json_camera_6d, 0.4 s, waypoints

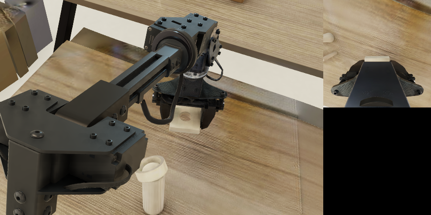R 35 12 643, -6 64 76, 99 11 -2, 43. Camera 574, 0 -65 -76
{"arm": {"position": [0.035, 0.012, 0.643], "rotation": [0.095, -0.757, 0.646, 0.994, 0.109, -0.018], "gripper": 0.043}}

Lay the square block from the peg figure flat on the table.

{"arm": {"position": [0.074, 0.038, 0.644], "rotation": [0.184, -0.742, 0.645, 0.982, 0.164, -0.091], "gripper": 0.036}}
